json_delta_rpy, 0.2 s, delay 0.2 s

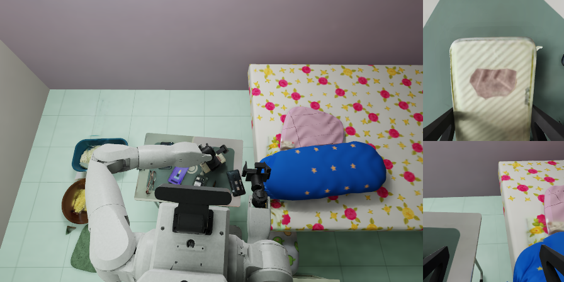R 448 -253 163, 93 2 -38, 3 -100 0, 90. L 480 -38 51, 13 -17 -98, -80 -60 -1, 69. Camera 34 -45 1362, 40 2 -92, 7 -100 1

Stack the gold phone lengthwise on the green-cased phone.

{"right": {"position": {"x": -0.9, "y": 1.8, "z": -2.0}, "rotation": {"roll": -0.4, "pitch": 1.2, "yaw": 3.7}, "grip": 0.99}, "left": {"position": {"x": 4.1, "y": 25.0, "z": -0.9}, "rotation": {"roll": 0.3, "pitch": 0.3, "yaw": 4.2}, "grip": 0.30}}
